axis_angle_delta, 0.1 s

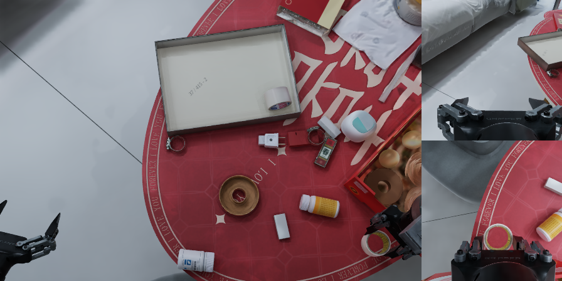R 220 -319 66, -16 20 -97, 80 60 -1, 47. L 299 330 129, 77 -22 -59, -25 -97 3, 104. Camera 163 4 1101, 25 -1 -97, -2 -100 0

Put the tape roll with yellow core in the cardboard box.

right position: 0.0 0.0 0.0; rotation: 0.61 -0.68 -0.42 0.1; gripper: 0.3
